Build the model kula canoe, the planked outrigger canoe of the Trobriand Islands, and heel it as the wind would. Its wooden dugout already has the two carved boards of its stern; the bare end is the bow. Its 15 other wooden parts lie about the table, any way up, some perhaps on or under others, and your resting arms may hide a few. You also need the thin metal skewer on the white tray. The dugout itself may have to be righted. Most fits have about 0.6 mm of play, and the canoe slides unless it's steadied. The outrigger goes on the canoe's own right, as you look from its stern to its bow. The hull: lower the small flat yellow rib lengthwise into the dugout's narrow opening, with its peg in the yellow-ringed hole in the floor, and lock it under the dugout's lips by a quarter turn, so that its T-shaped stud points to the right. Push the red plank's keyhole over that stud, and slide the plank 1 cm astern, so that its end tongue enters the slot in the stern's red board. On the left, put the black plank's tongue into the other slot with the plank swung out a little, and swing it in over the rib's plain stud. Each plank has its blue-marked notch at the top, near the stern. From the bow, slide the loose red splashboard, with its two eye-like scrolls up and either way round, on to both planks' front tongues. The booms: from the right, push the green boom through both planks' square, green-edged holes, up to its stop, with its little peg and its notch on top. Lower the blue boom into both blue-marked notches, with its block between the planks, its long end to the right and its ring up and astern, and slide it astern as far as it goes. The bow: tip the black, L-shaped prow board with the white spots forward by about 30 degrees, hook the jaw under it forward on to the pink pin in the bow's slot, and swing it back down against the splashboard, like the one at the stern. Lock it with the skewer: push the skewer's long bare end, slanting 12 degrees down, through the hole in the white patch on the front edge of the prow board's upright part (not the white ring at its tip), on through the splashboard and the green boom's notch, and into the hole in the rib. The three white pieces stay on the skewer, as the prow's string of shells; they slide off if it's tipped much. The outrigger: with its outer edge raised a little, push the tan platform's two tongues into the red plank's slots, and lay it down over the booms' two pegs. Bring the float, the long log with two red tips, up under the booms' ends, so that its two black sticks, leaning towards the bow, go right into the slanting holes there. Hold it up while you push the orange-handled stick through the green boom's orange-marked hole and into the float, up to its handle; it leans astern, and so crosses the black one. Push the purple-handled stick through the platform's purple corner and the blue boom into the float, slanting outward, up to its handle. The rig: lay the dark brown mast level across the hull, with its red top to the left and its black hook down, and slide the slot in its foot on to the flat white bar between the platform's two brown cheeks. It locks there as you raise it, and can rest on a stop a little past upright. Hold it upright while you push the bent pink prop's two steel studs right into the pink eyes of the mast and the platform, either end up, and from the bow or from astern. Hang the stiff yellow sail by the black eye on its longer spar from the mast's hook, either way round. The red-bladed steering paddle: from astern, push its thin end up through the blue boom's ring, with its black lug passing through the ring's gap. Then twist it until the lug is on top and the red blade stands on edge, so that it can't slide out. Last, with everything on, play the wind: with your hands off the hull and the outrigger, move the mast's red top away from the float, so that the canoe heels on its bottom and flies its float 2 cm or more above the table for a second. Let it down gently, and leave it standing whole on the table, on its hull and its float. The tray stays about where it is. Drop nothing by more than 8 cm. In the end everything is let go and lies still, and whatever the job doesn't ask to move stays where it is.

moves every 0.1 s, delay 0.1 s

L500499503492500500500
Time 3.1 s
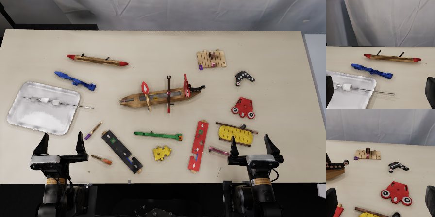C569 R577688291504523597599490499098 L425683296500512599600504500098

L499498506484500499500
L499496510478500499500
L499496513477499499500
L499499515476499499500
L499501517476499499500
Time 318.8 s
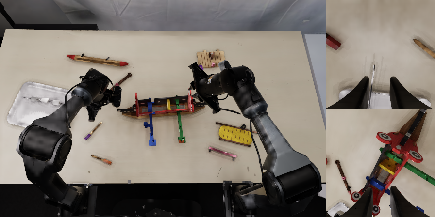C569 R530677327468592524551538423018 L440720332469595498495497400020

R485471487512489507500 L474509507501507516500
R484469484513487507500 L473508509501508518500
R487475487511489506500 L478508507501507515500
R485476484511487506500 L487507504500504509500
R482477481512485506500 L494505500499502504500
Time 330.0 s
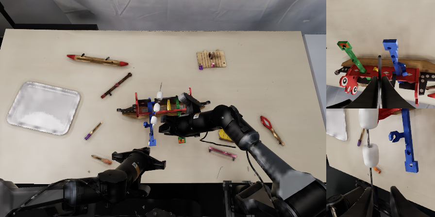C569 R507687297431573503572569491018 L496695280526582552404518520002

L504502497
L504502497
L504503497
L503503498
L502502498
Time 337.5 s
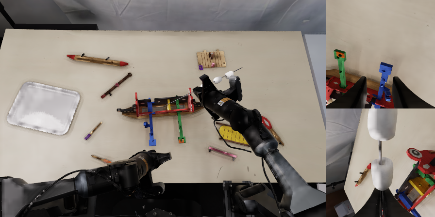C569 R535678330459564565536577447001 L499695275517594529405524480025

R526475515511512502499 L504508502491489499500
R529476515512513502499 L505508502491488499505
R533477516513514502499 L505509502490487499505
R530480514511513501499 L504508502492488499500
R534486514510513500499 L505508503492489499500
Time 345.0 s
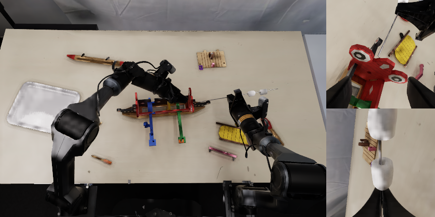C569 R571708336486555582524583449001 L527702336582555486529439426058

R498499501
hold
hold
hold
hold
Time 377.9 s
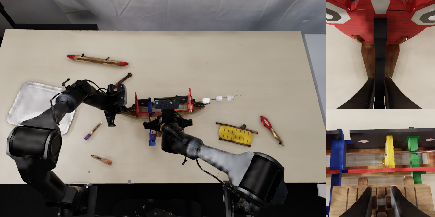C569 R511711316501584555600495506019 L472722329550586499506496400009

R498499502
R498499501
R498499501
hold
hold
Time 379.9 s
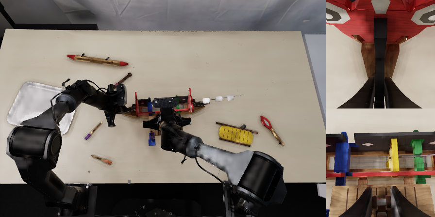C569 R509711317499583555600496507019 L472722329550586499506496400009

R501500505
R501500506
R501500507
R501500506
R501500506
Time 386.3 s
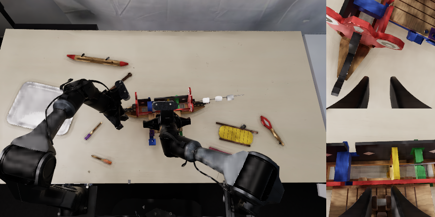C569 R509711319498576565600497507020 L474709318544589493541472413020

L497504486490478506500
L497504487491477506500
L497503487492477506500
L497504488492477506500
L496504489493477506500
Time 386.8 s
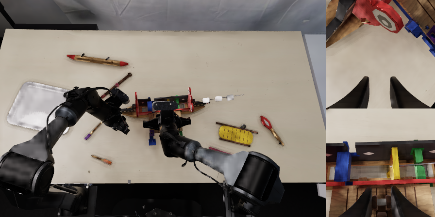C569 R509711319498576565600497507020 L472712310539591489567464436020

L496504489494477506500
L496504489494477507505
L496504490495476507505
L495504491495476507500
L495504491496476507500
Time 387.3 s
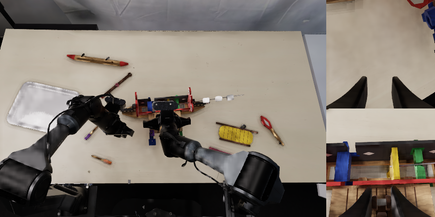C569 R509711319498576565600497507020 L469714303533594488587465465024

L494504491497476507500
L494504491497476506500
L494504492498476506500
L494504492498476506500
L493504492499476507500
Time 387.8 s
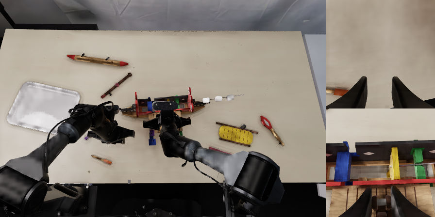C569 R509711319498576565600497507020 L466717296526596489596473499024

L493505492499476507500
L493505493500476506500
L493504494500475506500
L492504494501475506500
L492504494501475506500
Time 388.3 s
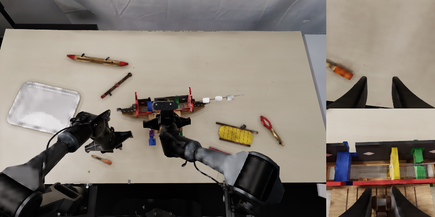C569 R509711319498576565600497507020 L462719289519598491593485533024

L492505494501476506500
L492505494502476505500
L492504494503476505500
L491504495503475505500
L491504496503475505500
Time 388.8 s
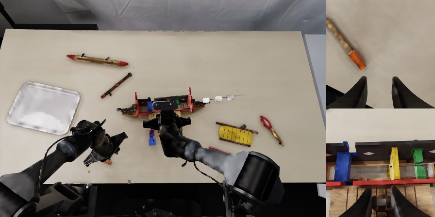C569 R509711319498576565600497507020 L457720283511599494578495563024

L491504496503475505500
L495503499504483503500
L495503500504485502500
L495503500504486502500
L495502500504485502500
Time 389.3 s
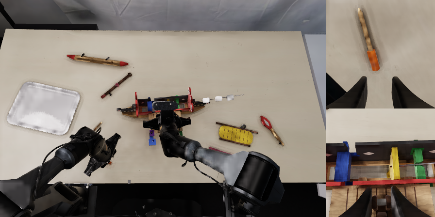C569 R509711319498576565600497507020 L453722279505600497557499582024

L495502500504486502500
L495502500504486502500
L495503500505486502500
L496502501504488501500
L499501503504493500500
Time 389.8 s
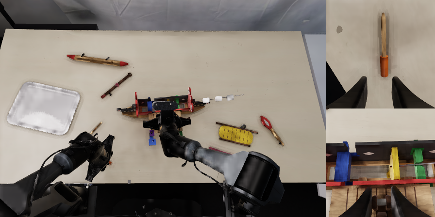C569 R509711319498576565600497507020 L451723276501600500539500592024

L501500504503497499500
L502500505503500499500
L501500505503500499500
L501500505503500499500
L501500504
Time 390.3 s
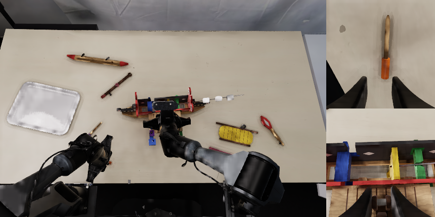C569 R509711319498576565600497507020 L450723276500600501535499594024

L501500502
hold
hold
hold
hold
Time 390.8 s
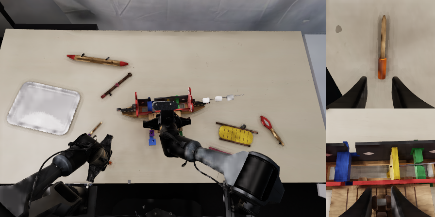C569 R509711319498576565600497507020 L451723276501600503535497594024

L500511501500501500500
L501522502501502500500
L501519502
L501518502
L501518501
L500517499
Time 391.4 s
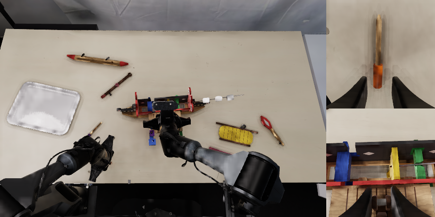C569 R509711319498576565600497507020 L451729277502600505536495593024

L500513500
L500508500
L499505500
L499503499
L499502499
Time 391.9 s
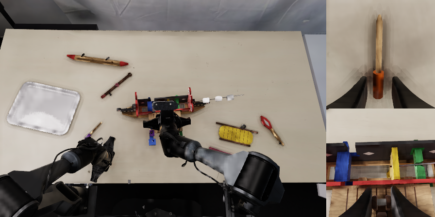C569 R509711319498576565600497507020 L451733277502600505536495593024

L499502499
L499502499
L499501499499501501476
L499501499499501500476
L500500500499501500490
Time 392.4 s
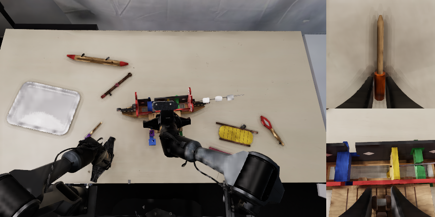C569 R509711319498576565600497507020 L451733277501600504536496593010

L500500500500501500491
L500500500500500500491
L501500500500499500491
L500488500
L500476500
L500478500
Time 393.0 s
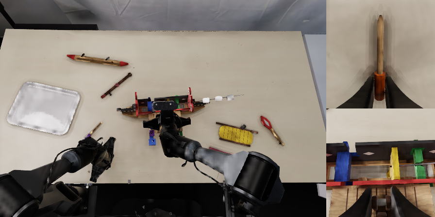C569 R509711319498576565600497507020 L451732277501600504538496592010

L500486500
L500493500
L501495501
L501495501
L501496501
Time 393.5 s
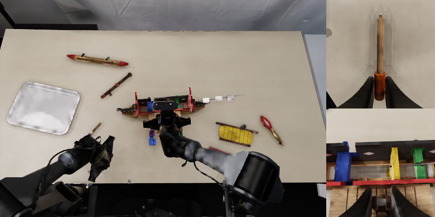C569 R509711319498576565600497507020 L451728277501600504538496592010

L500497501
L500498501
hold
hold
hold
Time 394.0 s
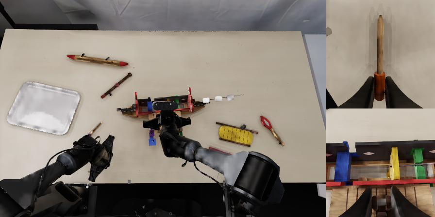C569 R509711319498576565600497507020 L451727277501600504537496593010

hold
L502496512501508499491
L504492523503516498491
L505490531504524498491
L504490533504526499491
L501490533504526500491
L499490534504526501491
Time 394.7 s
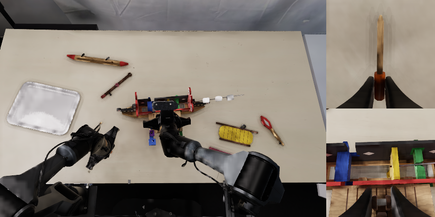C569 R509711319498576565600497507020 L453723289506599509557489582010

L496490534504526502491
L495491534505527502491
L492491534505527503491
L491491534505527503491
L488495532504526504491
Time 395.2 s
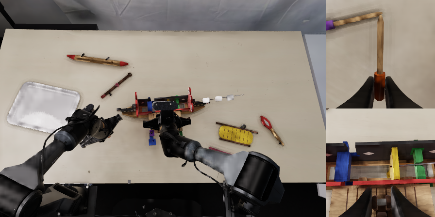C569 R509711319498576565600497507020 L452718304509599514581485556010

L485498530502526505491
L483505526500526506491
L481509523498527506491
L479512521497527506491
L477514520496527506491
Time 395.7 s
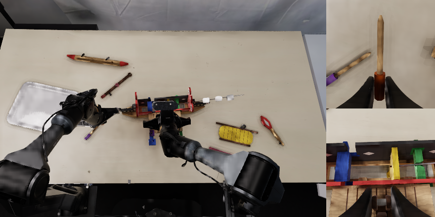C569 R509711319498576565600497507020 L446718317508599513596489525010

L476515519496526505491
L476516518496526505491
L476516515496525504491
L479514513496523503491
L482512510496519502491
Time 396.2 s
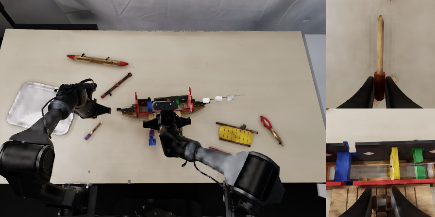C569 R509711319498576565600497507020 L437724325505600505600495491010

L489508506498512501491
L490508504498510501491
L491508504498509501491
L491508505498509501491
L491507504498509501491
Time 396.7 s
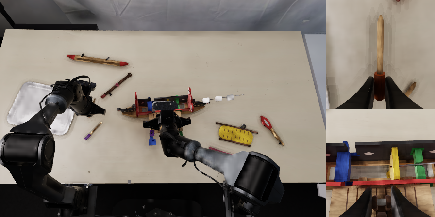C569 R509711319498576565600497507020 L432727328504600501597496476010

L492507504498508500491
L492507504499508500491
L492507503499508500491
L494505502499506500491
L497504502499503500491
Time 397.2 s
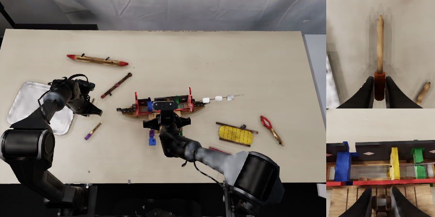C569 R509711319498576565600497507020 L430728329504600499594496467010

L499503502
L500503501
L500503500
L500503500
L500502500
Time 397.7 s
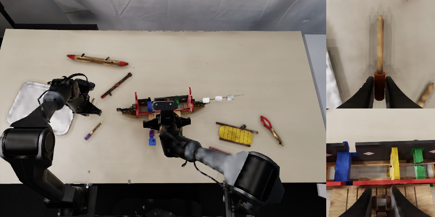C569 R509711319498576565600497507020 L429729329504600498594496465010

hold
hold
hold
L499503501
L499506501
L499507501
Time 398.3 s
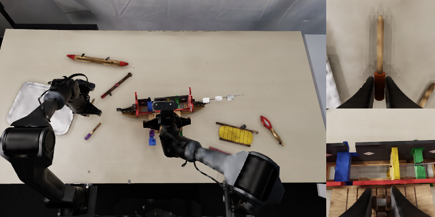C569 R509711319498576565600497507020 L429730329504600497593496465010

L499508500
L499508501501500501491
L500508501
L500508499
L500506498
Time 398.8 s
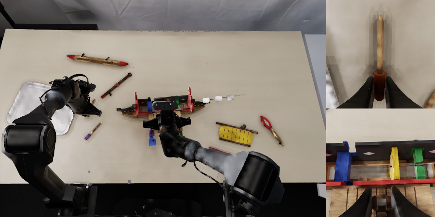C569 R509711319498576565600497507020 L429732329503600497593496464010

L500505498
L500503498
L500503498
L500503498
L500503498
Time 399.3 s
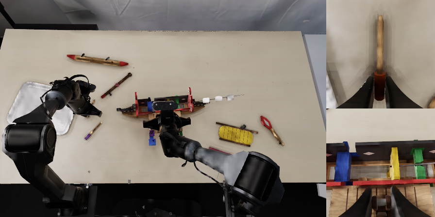C569 R509711319498576565600497507020 L428733329503600497593496464010

L500502499
L500502499
L500502499
hold
hold
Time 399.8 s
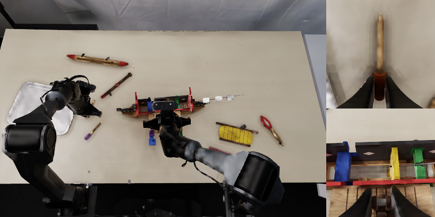C569 R509711319498576565600497507020 L428733329503600498593496464010

R500500500500500500514 L500501499500500500514
R500500500500500500511 L500501499500500500513
R500500500500500500508 L500501499500500500509
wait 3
R502486500 L501487503501498499500
R502471500 L502474507502495499500
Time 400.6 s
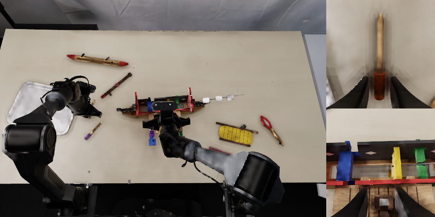C569 R509711319497576565600498508029 L428733329503600498593496464021

R509462499497500500500 L504472516504489497500
R517459499494499501500 L505473525506484496500
R518471499494500500500 L505482521505486496500
R517472496493497502500 L506484523506485495505
R516469492492495504500 L506484525506483494505
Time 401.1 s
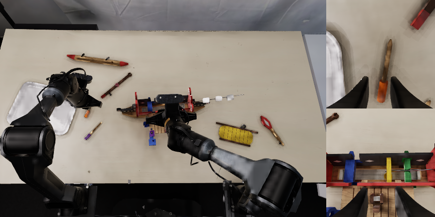C569 R512697318494579561600500510029 L429726336505600505597497477022

R512474494494495503500 L505487520505486495500
R508471491495493505500 L505487521505485494500
R507468489495491506500 L505486523505484494500
R505470490496491506500 L505487521504485494500
R503467488498489507500 L505486521505485494500
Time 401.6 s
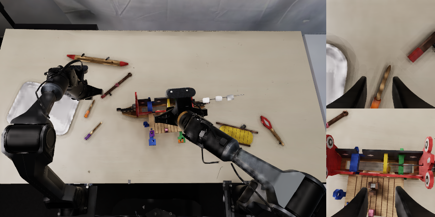C569 R517685314483583553598508519029 L430722345508599514600492497025

R501465486500488508500 L505485522505484493500
R500466487501488508500 L504485521505485493500
R499463486502487509500 L504484523505485492506
R498461484503485510500 L504483524505484492506
R498466486503487509500 L504484521505486492500
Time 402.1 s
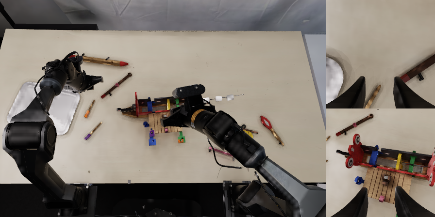C569 R518671309465580549592518535029 L430718353511597523597485516029

R495473484503484508505 L505484523505484491500
R493479482502481508505 L505483526505482490500
R489493483500478507500 L505484529505479489500
R486505484497477507500 L505485529505478488500
R485512487497477508500 L505490527503478487500
